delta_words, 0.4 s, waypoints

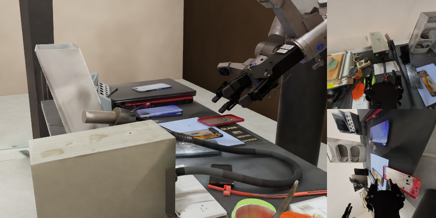R 181 319 1069, -71 58 -40, 50 82 28, 41. L 139 170 627, -80 57 -18, -21 2 98, 70. Camera 384, 0 30 95, 100 0 0

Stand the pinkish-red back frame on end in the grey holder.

R right 84 down 22 away 51 tipnear 3 ccw 1 tipleft 6 open 1
